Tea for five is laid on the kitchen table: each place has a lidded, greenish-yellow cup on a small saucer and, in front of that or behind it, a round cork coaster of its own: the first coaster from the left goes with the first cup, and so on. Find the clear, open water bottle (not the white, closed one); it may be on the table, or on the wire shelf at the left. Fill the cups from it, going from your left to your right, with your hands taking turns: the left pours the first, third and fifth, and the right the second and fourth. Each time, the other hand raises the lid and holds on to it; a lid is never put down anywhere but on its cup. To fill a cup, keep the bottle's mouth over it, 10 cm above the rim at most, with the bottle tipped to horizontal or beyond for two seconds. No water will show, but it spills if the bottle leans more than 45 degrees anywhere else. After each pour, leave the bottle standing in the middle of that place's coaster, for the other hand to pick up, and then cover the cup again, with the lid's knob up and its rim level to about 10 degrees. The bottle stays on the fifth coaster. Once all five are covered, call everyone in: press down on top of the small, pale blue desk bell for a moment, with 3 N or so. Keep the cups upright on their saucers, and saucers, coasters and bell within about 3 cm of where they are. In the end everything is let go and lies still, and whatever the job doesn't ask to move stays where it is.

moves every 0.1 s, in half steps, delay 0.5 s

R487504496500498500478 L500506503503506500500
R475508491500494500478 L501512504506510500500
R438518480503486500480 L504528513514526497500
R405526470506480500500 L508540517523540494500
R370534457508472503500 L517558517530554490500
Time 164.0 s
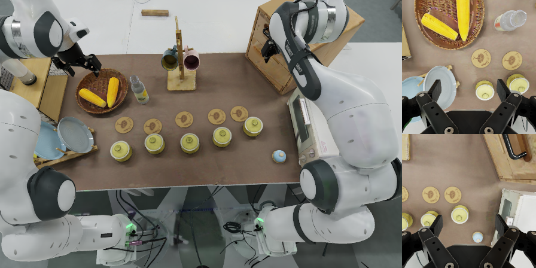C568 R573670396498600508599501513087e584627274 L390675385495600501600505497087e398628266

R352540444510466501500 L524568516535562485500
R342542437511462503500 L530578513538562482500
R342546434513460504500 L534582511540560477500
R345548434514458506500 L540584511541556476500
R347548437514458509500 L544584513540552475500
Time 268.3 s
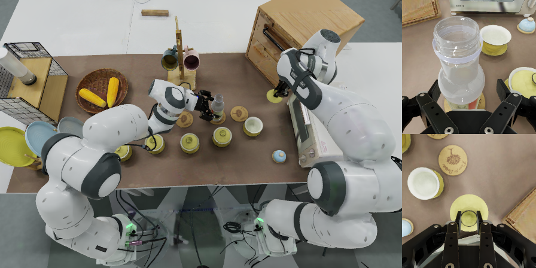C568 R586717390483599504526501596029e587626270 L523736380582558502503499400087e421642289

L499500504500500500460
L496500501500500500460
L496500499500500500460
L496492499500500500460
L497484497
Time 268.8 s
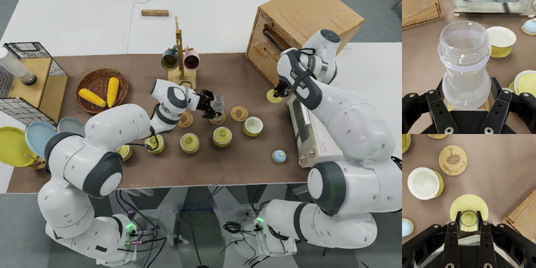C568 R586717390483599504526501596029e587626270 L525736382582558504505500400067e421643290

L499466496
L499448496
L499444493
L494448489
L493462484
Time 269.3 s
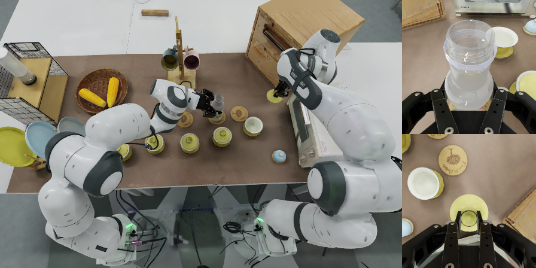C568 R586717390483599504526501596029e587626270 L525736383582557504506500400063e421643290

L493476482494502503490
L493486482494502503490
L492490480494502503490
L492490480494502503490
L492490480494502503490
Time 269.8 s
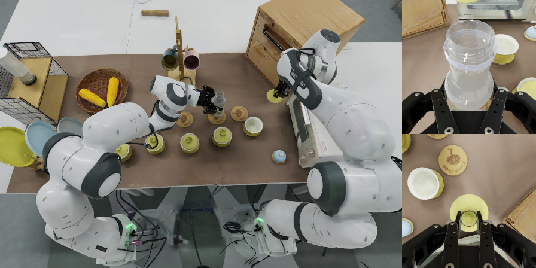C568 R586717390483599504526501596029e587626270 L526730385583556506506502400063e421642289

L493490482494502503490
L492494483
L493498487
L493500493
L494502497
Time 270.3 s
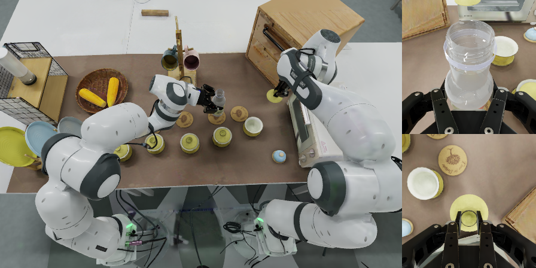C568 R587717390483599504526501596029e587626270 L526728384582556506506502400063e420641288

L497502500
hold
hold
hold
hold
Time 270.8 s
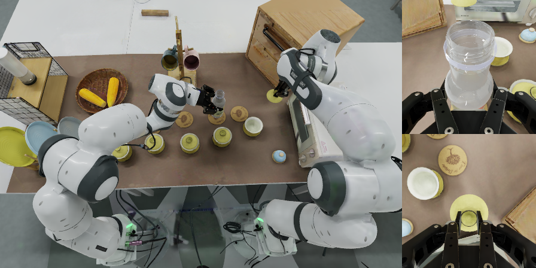C568 R587717390483599504526501596029e587626270 L525727382582557504506500400063e420640287

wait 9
L511498500503500503490
L520496497504500507490
L544492490510498518490
L562488486515494530490
L583486479520490537490
L595484473523490540490
L596488472524490538490
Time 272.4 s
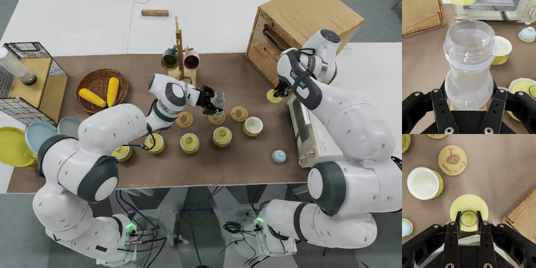C568 R587717390483599504526501596029e587626270 L525727381581558504505500400063e420640286

L591494475523490537490
L571508486520492531490
L557520497517492526490
L537542511515494524490
L524556518517496526490
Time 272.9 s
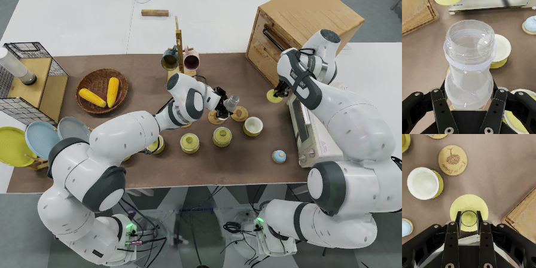C568 R587717390483599504526501596029e587626270 L538726375567574510503511401063e427640282

L515566521518498530490
L513570521520498534490
L510564518520498537490
L507556516521498538490
L501538516520500540490
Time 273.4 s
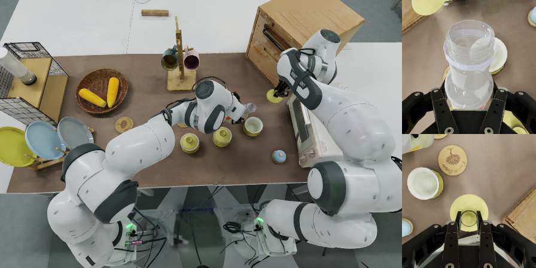C568 R587717390483599504526501596029e587626270 L548727369549585521502523403063e435642277

L497524517521500541490
L491508520522500545490
L490496521524500550490
L490484521527500558490
L491474523530500564490
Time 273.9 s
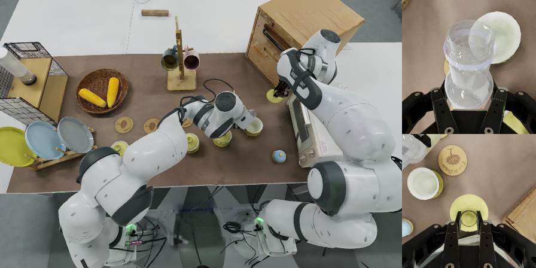C568 R586717390483599504526501596029e587626270 L547737371528590533496535406063e443647276

L497466520534500568490
L503462520535502569490
L511466517532502564490
L518470516530502558490
L521484516521502547490
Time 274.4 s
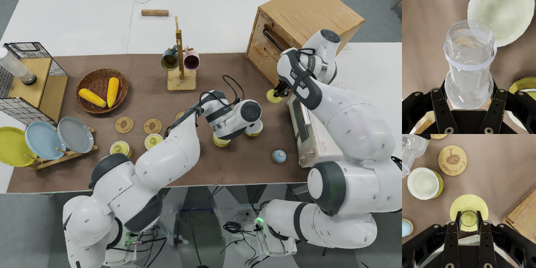C568 R586717390483599504526501596029e587626270 L541736373498589546483545412063e451651272

L521496516513504535490
L518508516504506524490
L514514514500508517490
L511516511497508511490
L508516509494506508490
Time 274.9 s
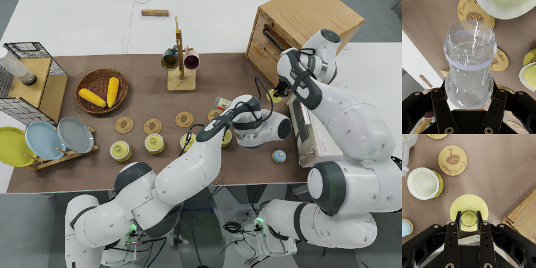C568 R586717390483599504526501596029e587626270 L538725374465570562465552422063e461662268

L507518504494506508490
L507520504493506507490
L507522504494506506490
L506518503494504503490
L504512501
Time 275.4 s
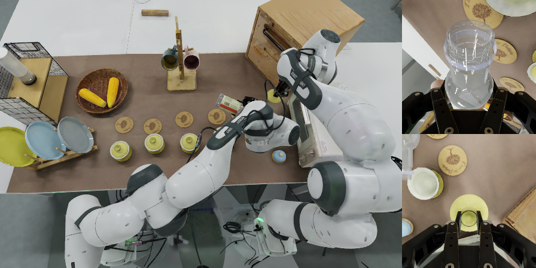C568 R587717390483599504526501596029e587626270 L540723376458561567460554425063e466670269

L503506497
L503502494
L501500493
L500500494
L497500494
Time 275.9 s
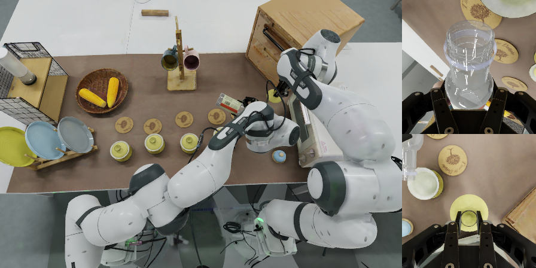C568 R587717390483599504526501596029e587626270 L540725377457560567456551426063e467672269

L496500496
L496500496
L497500497
L497498497
L497498497
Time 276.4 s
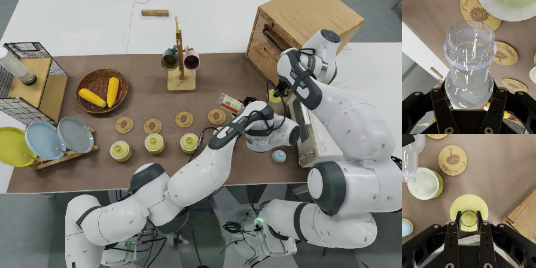C568 R587717390483599504526501596029e587626270 L541725377458561567456550426063e467673270

hold
hold
hold
L497504500
L497504500
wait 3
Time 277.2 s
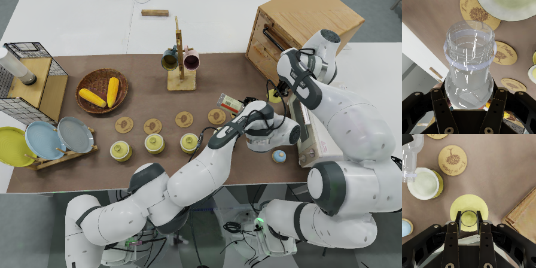C568 R587717390483599504526501596029e587626270 L541725377458562566457550425063e467673270

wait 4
L503506500497500494490
L503512500496500487490
L506528500486500469490
L506542500480500452490
L507552499472498435490
L506556492466498426490
L509550483463496424490
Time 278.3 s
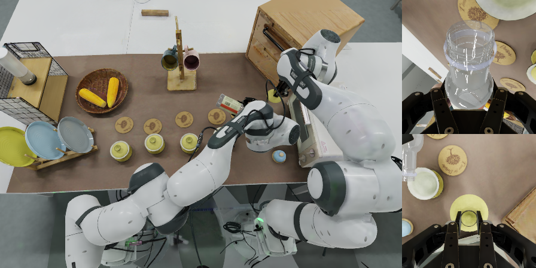C568 R587717390483599504526501596029e587626270 L540726376458563565457549425063e466671270

L513546476463496424490
L514532475468494431490
L514522475470496436490
L511504480473498445490
L509488486476498450490
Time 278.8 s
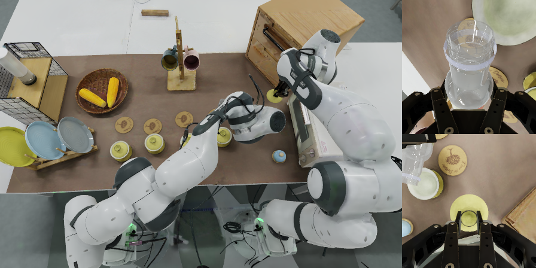C568 R587717390483599504526501596029e587626270 L544734377483582555471549418063e459661273

L503466494479498453490
L500452500480498455490
L496446504483498458490
L490446510485498462490
L489458520489492463490
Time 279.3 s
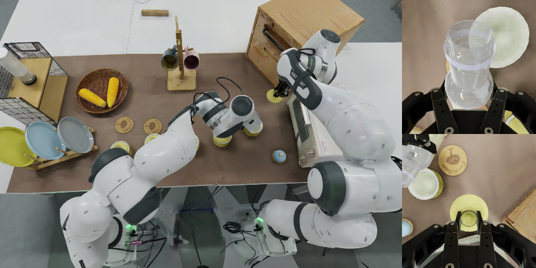C568 R587717390483599504526501596029e587626270 L549739372520591535492538408063e447651277

L490472530490488465490
L494494545492478460490
L500508559492468455490
L505524574490458450490
L511534585487452448490
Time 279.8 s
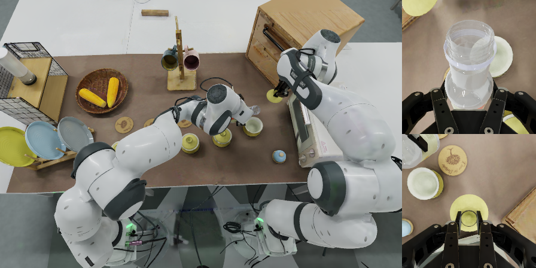C568 R587717390483599504526501596029e587626270 L552729370546586523502525403063e438645280

L512542589486454455490
L512546589486456460490
L511544582489466469490
L510542575492474477490
L504544566494482486490
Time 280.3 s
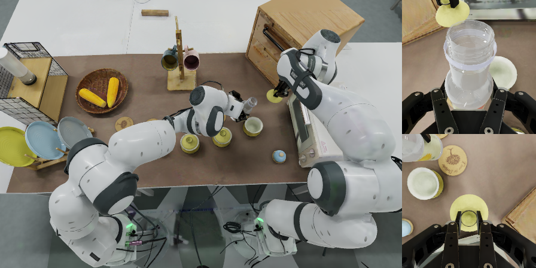C568 R587717390483599504526501596029e587626270 L553725375565571526522515404063e433644283

L500546559496486490490
L498538552499488493490
L497530548500490494490
L496522547500490494490
L496518547499490496490
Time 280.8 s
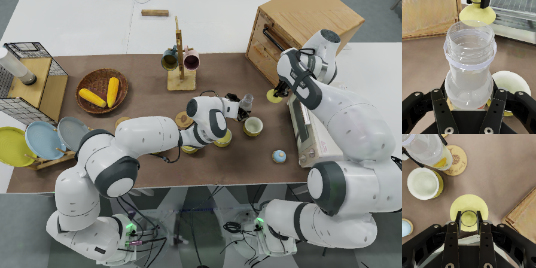C568 R587717390483599504526501596029e587626270 L555731381572560534541502409063e433651293

L494516545499490496490
L494516545499490496490
L493512541500492497525
L496506530500494497525
L500500517501498499525
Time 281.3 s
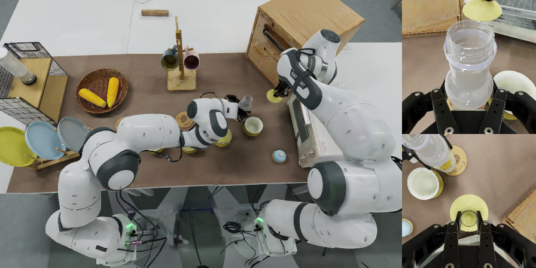C568 R587717390483599504526501596029e587626270 L556735382573559535543501410063e432655298

L499498507500498500520
L492486497500500500508
L483476491
L463452480
L445430470
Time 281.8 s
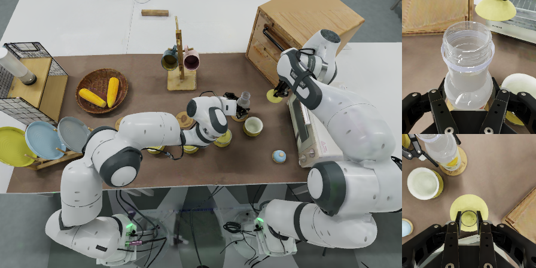C568 R587717390483599504526501596029e587626270 L555736387573558537546500411073e433657300

L438428455
L438436440499502507500
L452456412496504513500e473414408
L466474390491506517500
L486492370487504521500
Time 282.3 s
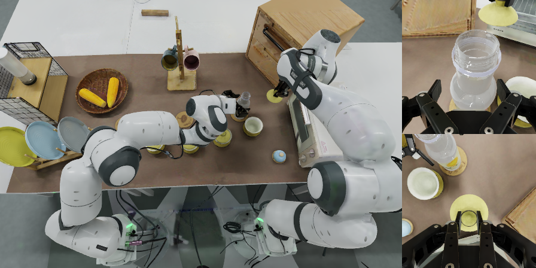C568 R587717390483599504526501596029e587626270 L554733388573556538547499412087e431656300

L500502361486502523500
L516516363486498523466
L526526370486496520466
L539534383487492518460
L548540395486490517460
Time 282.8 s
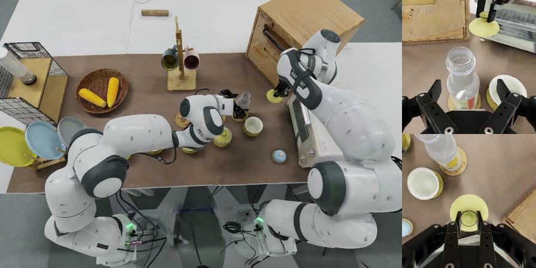C568 R587717390483599504526501596029e587626270 L551722379573558537545501411087e428646291

R496502496 L561540405489486514460
R492504491 L574540413489484511460
R476514473500496500490 L591538421491480508467
R462524453500492500490 L606534428493478507482
R437540419501486499490 L613524438496476504492
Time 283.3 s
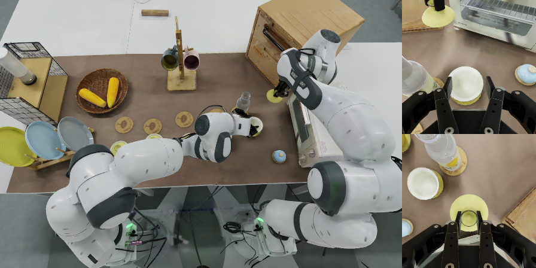C568 R587717390483599504526501596029e587626270 L562726355567566534544502410052e437642274

R420548391501482499490 L615516448499476501500
R411550371503480497490 L595512465500478500500
R411552360504478496490 L575512482501478501500
R432550375504482496490 L544520502501482501500
R452550395506484497490 L521524516500484503500e528538492
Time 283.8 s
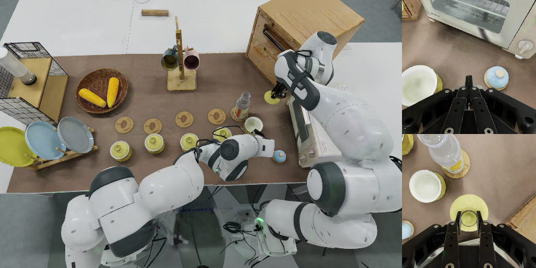C568 R583719388482598503524502597029e586626269 L579732335561571535550500413000e450647259

R478546426506490497490 L504522524500488503500
R493544450504494499490 L493516530497488503500
R500532469 L490504530497490503500
R501524479 L487498527497490503500
R501514484 L487498524497492503500
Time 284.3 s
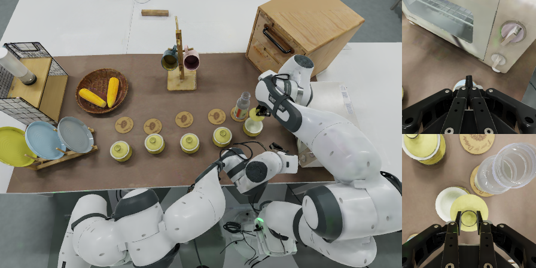C568 R566730370482598500510502599029e581625258 L596735323559570540556500417000e462658248

R499510487 L486498523497492503500
R497512489 L486500523497492503500
R497516489 L487500518496492501500
R497518489 L491498511496494501500
R496520490 L494498503
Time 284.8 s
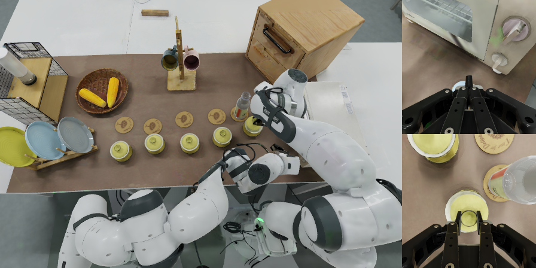C568 R564736364482598500507501600029e580624254 L598738324558570542557501418000e464661248

R496516490 L497498497
R494512491 L499498496
R494508491 L499498496
R494506491 L497498497
R494506491 L497498497
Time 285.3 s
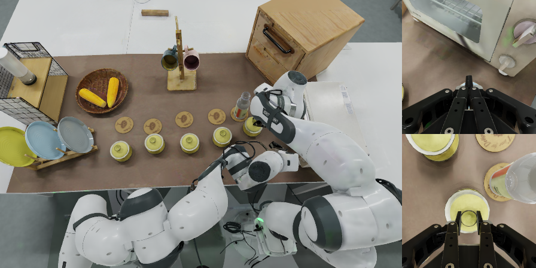C568 R564738364483598501507500600029e580624254 L596738327556571543560501420000e464661249

R494506491 L497498497
R497506492 L497498497
R499504493 L497500497
R501504493 L497500497
R503504492 L497502497
R503504492 L497502497
R503504492 L497502497
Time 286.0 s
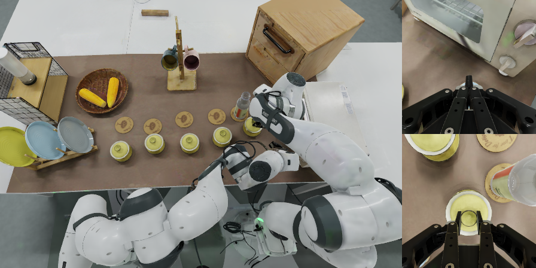C568 R564739364483598501507500600029e580624254 L596737327556571543561500420000e464661249

R503504494 L497502497
R501504496 L497502497
R501504496 L497502497
R501502496 L497502497
R501502496
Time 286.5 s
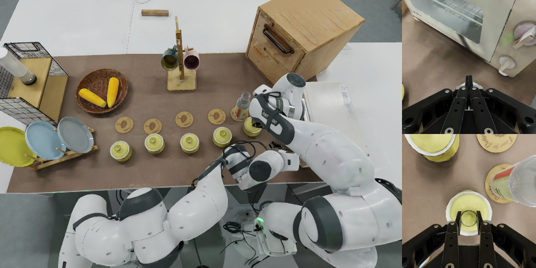C568 R563739363482598502507500600029e580624254 L596737327556571543561500420000e464661249

R501502496
R501502496
R501502496
R501502496
R501502496
R501500496499500499540
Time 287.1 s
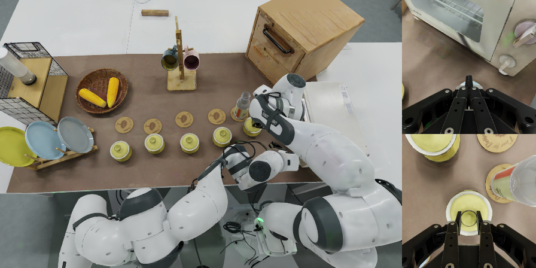C568 R563739363482598502507500600029e580624254 L596738327556571543561500421000e464661249

R501498496499500499540
R501498499499500499540
R501494501500500500540
R501474510501500499536
R500458514503500500524
R500424514503500500511 L501508501
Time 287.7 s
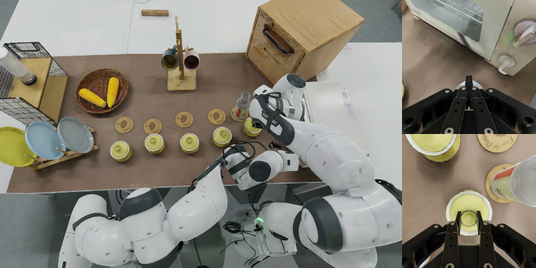C568 R563740363482598501507500600034e580624253 L596738327556571542561500421000e464660249

R499394513 L501518499
R499390510 L501534499
R499400510 L503546500
R500428508 L506544506
R501454507 L507538510
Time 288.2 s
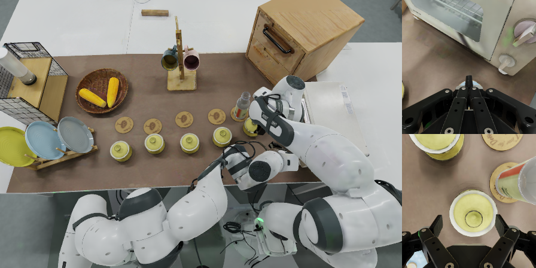C568 R564740361483598501507501600088e579624253 L596738327556571542560500420000e464660249

R501468507 L510530513
R501474507 L511526514504498496500
R500474508 L511518514503498494500
R500474508 L513512513503498494500
R501478510 L511508511
